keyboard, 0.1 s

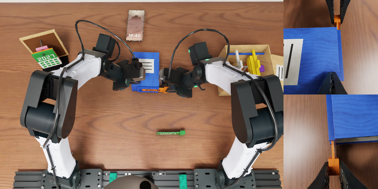R 100 846 324, -58 81 2, 4 1 100, 11. L -19 810 340, 71 70 -3, -5 1 -100, 0. Camera 883, 0 94 34, 100 0 0

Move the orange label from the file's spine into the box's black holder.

R> d10 f1 x11
